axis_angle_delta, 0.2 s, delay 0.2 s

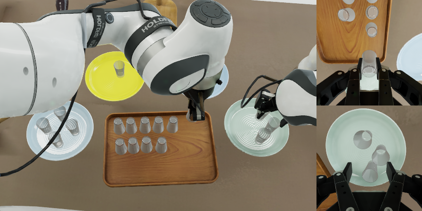R 390 -290 87, 2 13 -99, -27 -95 -13, 62. L 381 -79 123, 1 -4 -100, 99 11 1, 27. Camera -16 3 850, 49 1 -87, 6 -100 2

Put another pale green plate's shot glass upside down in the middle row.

right position: -0.2 -0.6 -0.2; rotation: -0.92 0.24 0.30 1.9; gripper: 6.2
left position: 0.7 0.1 -1.3; rotation: 0.97 0.17 -0.20 2.6; gripper: 0.0
